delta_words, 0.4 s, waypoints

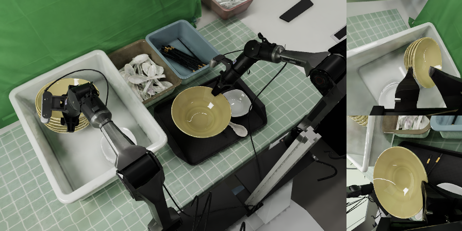R 160 943 659, -53 82 -22, 47 50 73, 3. L -350 835 498, -53 82 24, -4 -31 95, 46. Camera 1073, 0 86 51, 100 0 0

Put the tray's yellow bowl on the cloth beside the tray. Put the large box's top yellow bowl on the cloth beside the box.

R right 0 close 3 L left 2 down 6 tipnear 1 ccw 1 open 1
